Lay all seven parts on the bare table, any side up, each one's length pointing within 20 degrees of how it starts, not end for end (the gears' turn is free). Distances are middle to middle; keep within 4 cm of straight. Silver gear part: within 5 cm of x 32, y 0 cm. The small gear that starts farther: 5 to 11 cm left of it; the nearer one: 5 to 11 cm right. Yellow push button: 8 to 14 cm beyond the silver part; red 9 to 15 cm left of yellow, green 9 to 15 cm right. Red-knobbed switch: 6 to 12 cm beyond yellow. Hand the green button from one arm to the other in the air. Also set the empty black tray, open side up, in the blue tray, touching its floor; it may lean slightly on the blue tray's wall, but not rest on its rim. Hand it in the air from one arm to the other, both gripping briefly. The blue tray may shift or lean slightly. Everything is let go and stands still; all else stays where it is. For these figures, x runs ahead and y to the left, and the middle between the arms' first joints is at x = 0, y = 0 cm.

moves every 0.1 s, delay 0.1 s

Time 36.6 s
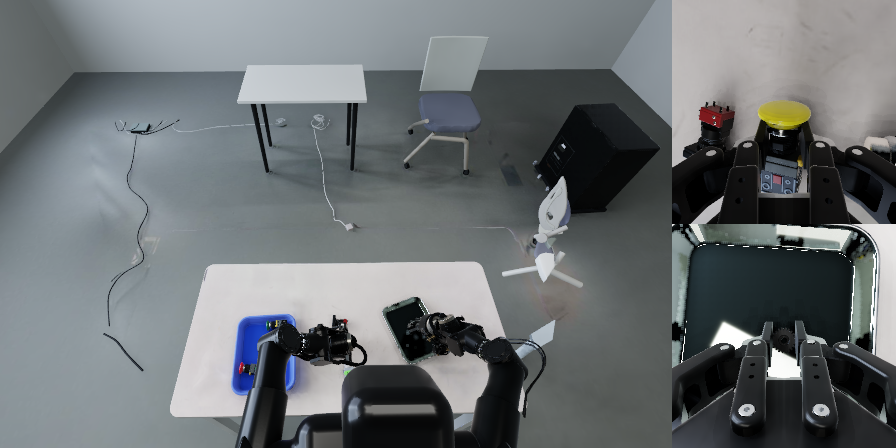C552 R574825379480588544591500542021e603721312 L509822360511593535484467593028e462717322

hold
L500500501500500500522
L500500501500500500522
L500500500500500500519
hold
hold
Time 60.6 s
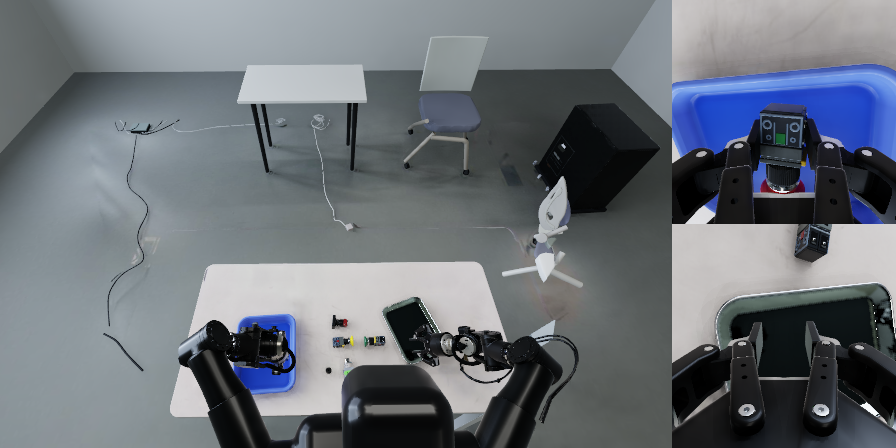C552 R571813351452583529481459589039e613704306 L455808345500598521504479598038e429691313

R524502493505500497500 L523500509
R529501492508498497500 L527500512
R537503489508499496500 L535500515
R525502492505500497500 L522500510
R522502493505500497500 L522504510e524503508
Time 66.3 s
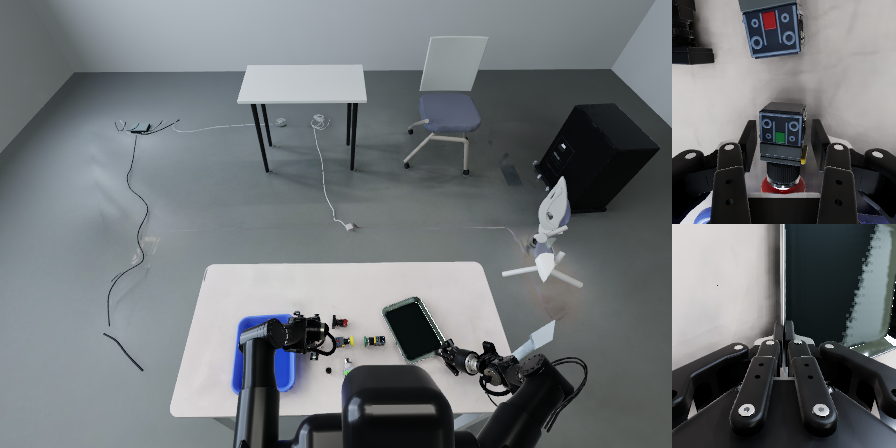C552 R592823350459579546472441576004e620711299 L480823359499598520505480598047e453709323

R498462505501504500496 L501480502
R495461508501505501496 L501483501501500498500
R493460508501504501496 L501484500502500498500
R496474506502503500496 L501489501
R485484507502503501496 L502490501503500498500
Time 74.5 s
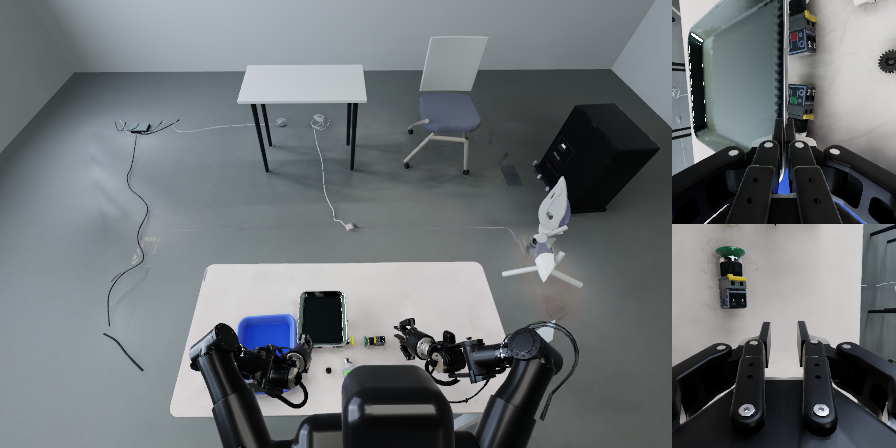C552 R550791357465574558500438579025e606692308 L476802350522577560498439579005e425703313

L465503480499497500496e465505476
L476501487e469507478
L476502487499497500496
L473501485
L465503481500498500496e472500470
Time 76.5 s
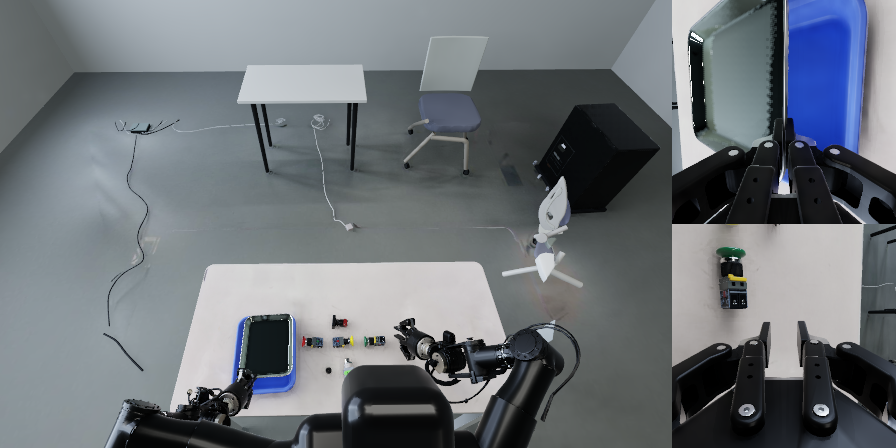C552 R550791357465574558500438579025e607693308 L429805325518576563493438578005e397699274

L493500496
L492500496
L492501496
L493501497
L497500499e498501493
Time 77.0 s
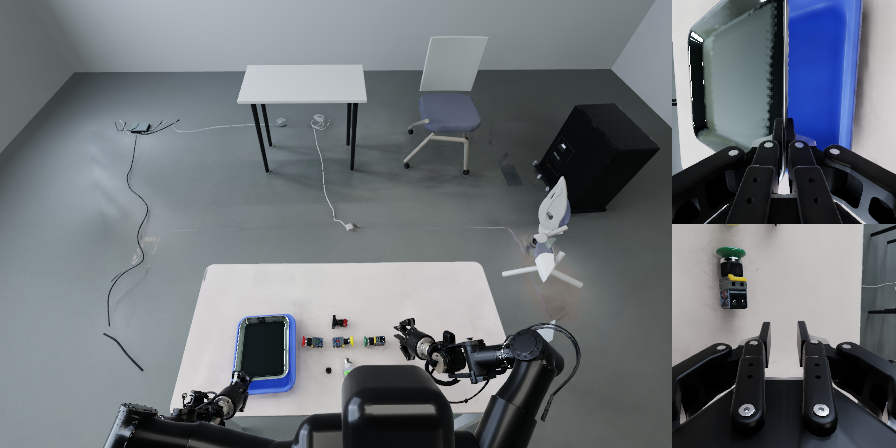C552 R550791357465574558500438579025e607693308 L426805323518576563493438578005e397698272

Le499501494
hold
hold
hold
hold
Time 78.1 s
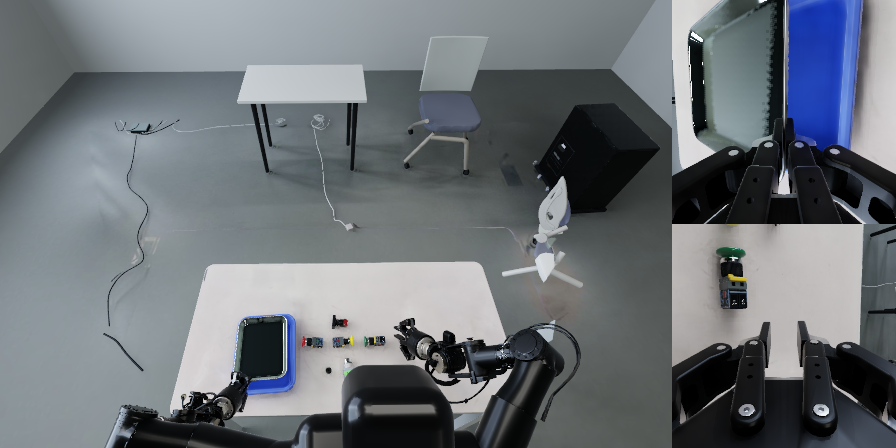C552 R550791357465574558500438579025e607693308 L425809323517576563492437578005e397700273

L502516499495501499496
L500516500492500499496
L501514502492500499496e500505501
L501511502493500500496e500504500
L499508499495500500496
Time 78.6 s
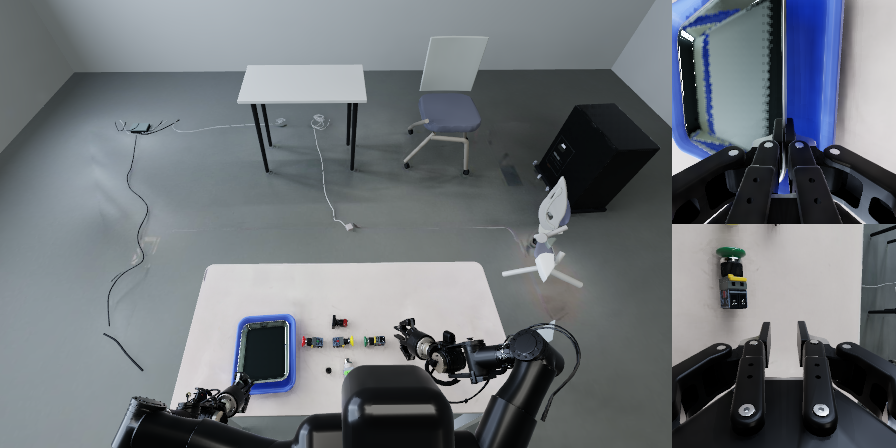C552 R550791357465574558500438579025e607693308 L426816323518582554491447584005e397704277

L499508499495500500496
L500508499493500499496
L500508500492501499496
L500508500492501500496
L500508500493500500495
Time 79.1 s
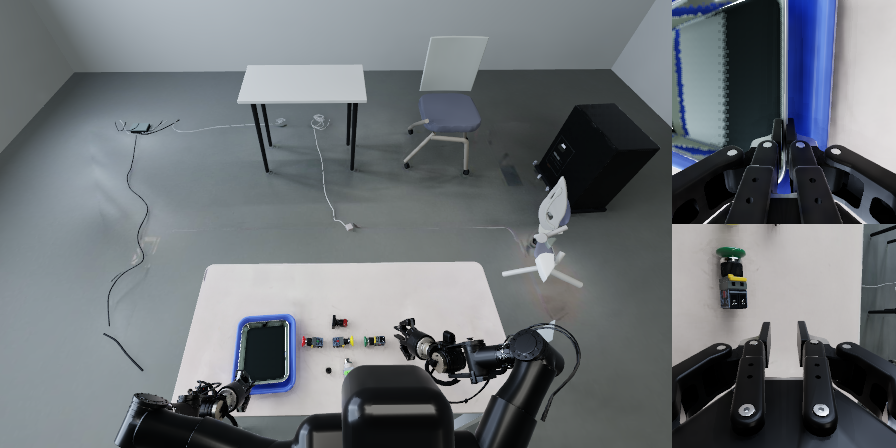C552 R550791357465574558500438579025e607693308 L426820323519588544491457590007e398705278

L500505499496500500494
L500502499
L500502498
L500502498
L500502498
L500502498
L500501498
L499501498
L499501498
L499501498
L500501498
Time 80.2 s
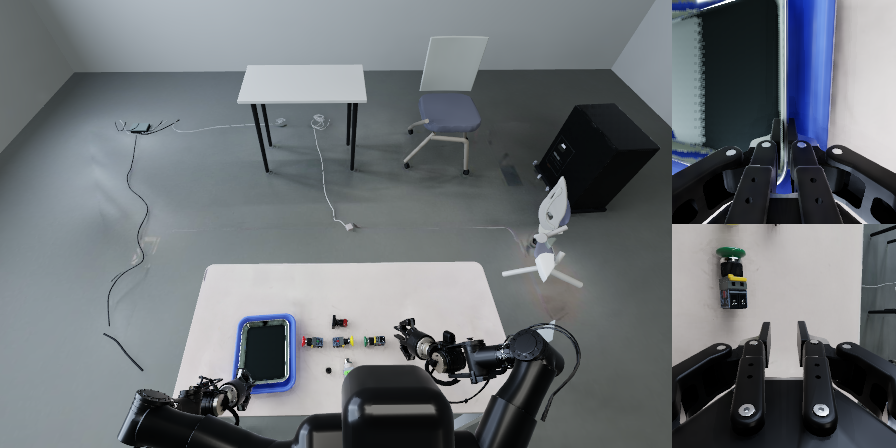C552 R550791357465574558500438579025e607693308 L426821323519589541491460591007e398705280

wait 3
L500500499500500500514
L500500499500500500507
hold
L500498503
L500498503
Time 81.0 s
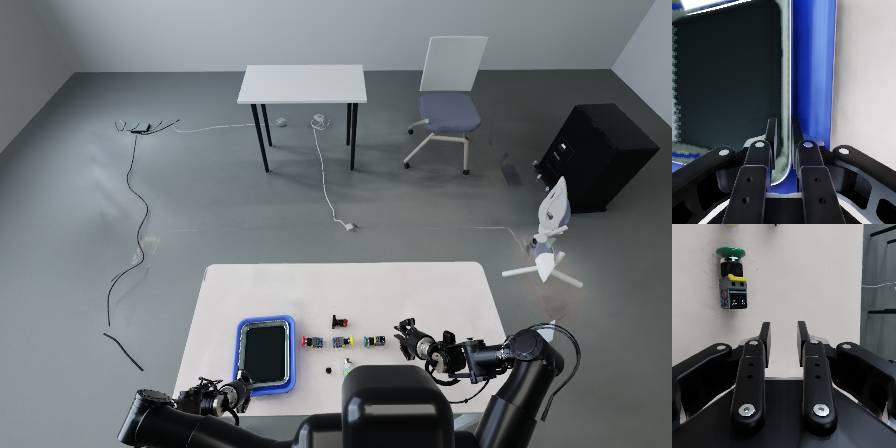C552 R550791357465574558500438579025e607693308 L426821322519590540491461592015e398704279

L500499503
L497485497
L494471490
L494463492
L496462496
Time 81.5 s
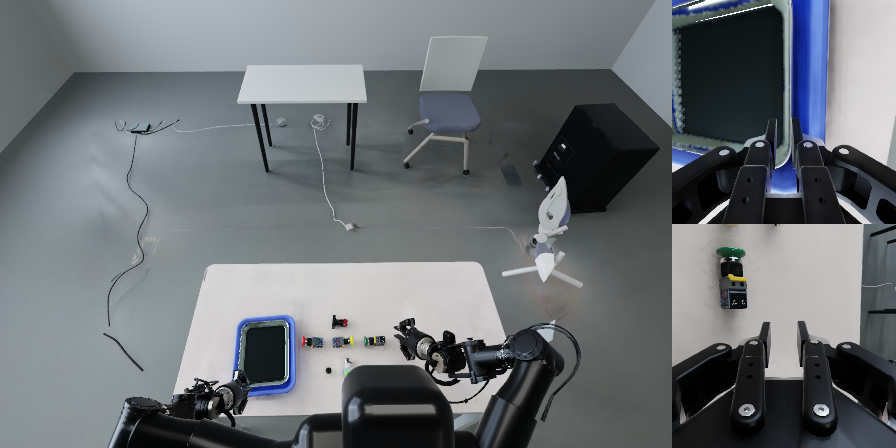C552 R550791357465574558500438579025e607693308 L424812319520590540491461592015e397699273

L498468501
L499474503
L500486502
L499495502
hold
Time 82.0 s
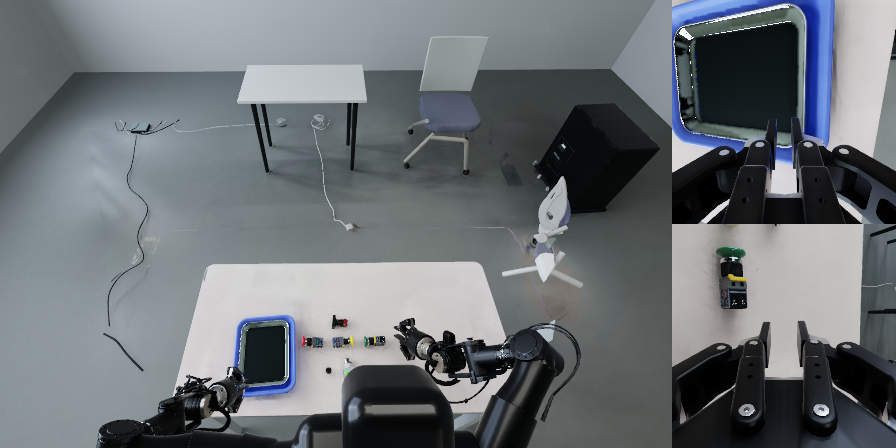C552 R550791357465574558500438579025e607693308 L424802319519589541491460591015e397692263

hold
hold
hold
hold
hold
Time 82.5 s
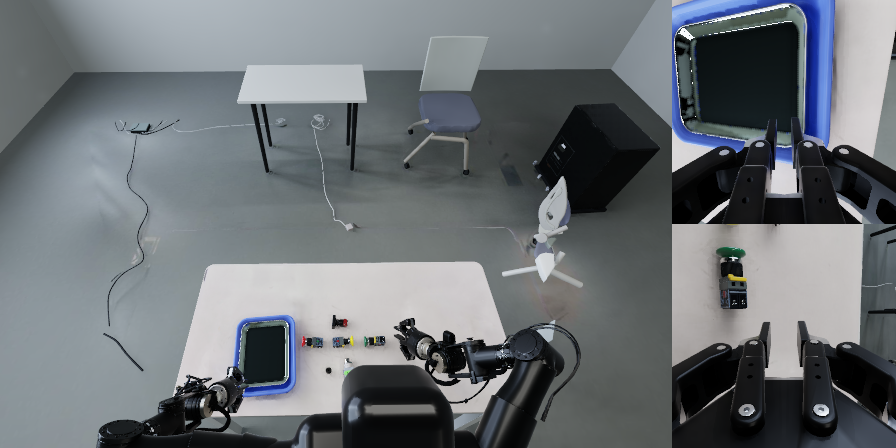C552 R550791357465574558500438579025e607693308 L424802319519589541491460591015e397692263

hold
hold
hold
hold
hold
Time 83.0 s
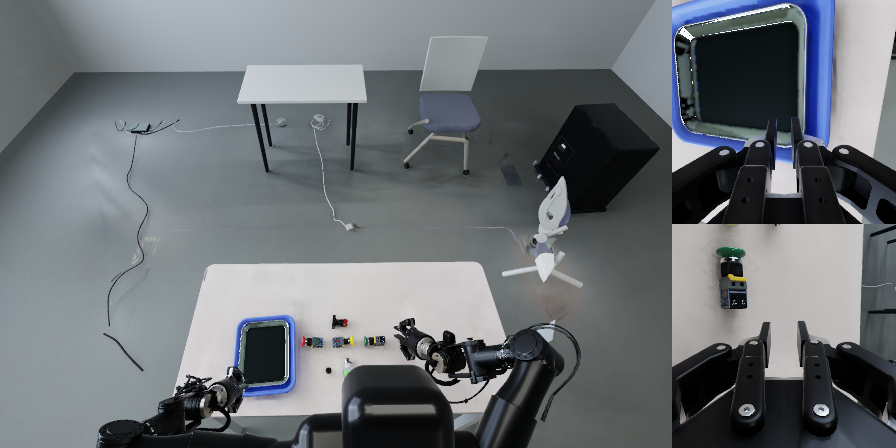C552 R550791357465574558500438579025e607693308 L424802319519589541491460591015e397692263

hold
hold
hold
hold
hold
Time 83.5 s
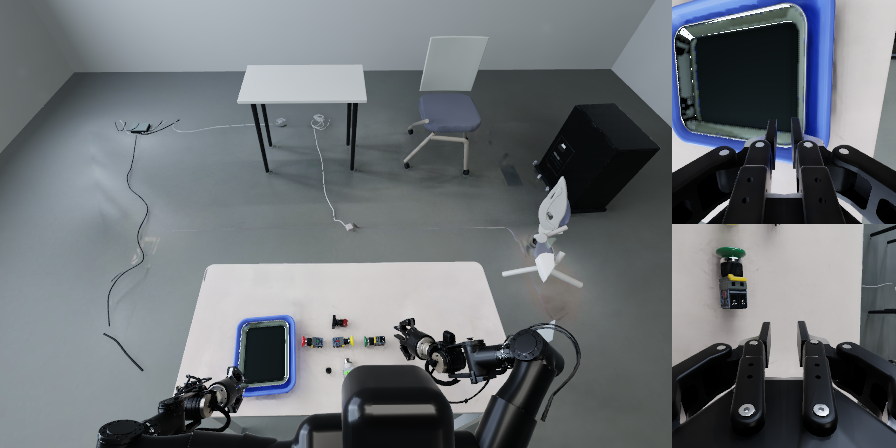C552 R550791357465574558500438579025e607693308 L424802319519589541491460591015e397692263

done
